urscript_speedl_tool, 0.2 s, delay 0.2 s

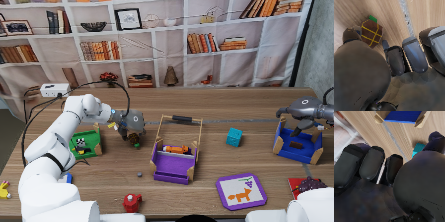R 457 779 749, 3 97 26, 35 23 -91, 78, tips -71 -120 232, -71 -213 231, -28 -136 138, -7 -141 132, 7 -152 120. L -159 915 826, -21 88 43, 89 0 45, 49, tips -70 137 222, -70 198 222, -32 148 126, -15 158 120, 5 162 111. Camera 963, -1 68 73, 100 1 0

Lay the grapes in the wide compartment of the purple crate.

speedl(in_tool([0.012, 0.095, 0.020, -0.11, -0.03, 0.17]), a=5) # right
rq_move(24) # right
set_thumb([-0.003, 0.007, -0.001]) # right
set_index([-0.004, -0.009, -0.002]) # right
set_middle([0.000, 0.000, 0.000]) # right
set_ring([0.000, 0.000, 0.000]) # right
set_little([0.000, 0.000, 0.000]) # right
speedl(in_tool([0.023, -0.046, -0.048, 0.01, -0.03, -0.24]), a=5) # left
rq_move(114) # left
set_thumb([0.000, 0.000, 0.000]) # left
set_index([0.000, 0.000, 0.000]) # left
set_middle([0.000, 0.000, 0.000]) # left
set_ring([0.000, 0.000, 0.000]) # left
set_little([0.000, 0.000, 0.000]) # left
